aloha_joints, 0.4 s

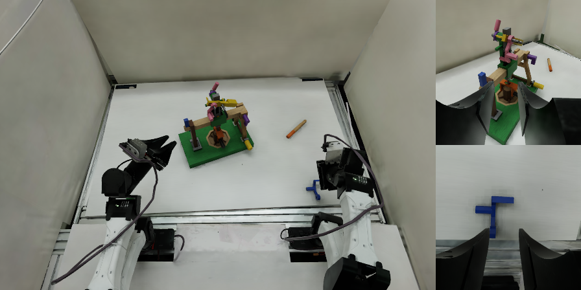R joints -18 42 32 -46 -8 -22, 181 -349 107, 58 -4 -81, 8 -99 11, 36. L joints -1 26 18 25 37 -11, 239 195 303, 76 -60 24, -62 -78 1, 30. Camera -191 23 964, 53 2 -85, -1 -100 -3
[-0.018, 0.453, 0.311, 0.441, 0.641, -0.197, 0.34, -0.307, 0.730, 0.559, -0.796, -0.138, -0.375, 0.40]

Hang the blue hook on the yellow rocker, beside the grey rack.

[-0.018, 0.453, 0.311, 0.441, 0.641, -0.197, 0.34, -0.407, 0.699, 0.512, -0.911, -0.201, -0.390, 0.41]
